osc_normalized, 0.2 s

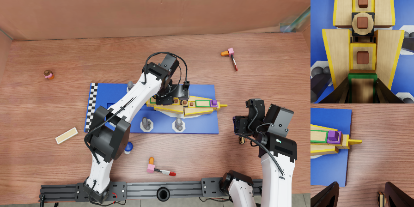R 239 -305 164, 57 1 -82, 1 -100 0, 57. L 352 -36 106, -1 -27 -96, -100 7 -1, 31. Camera 32 32 909, 36 -1 -93, -4 -100 0

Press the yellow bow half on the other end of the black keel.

[0.000, 0.000, 0.000, 0.000, 0.000, 0.000, -0.22, -0.001, -0.007, -0.031, 0.001, 0.005, -0.001, 0.63]
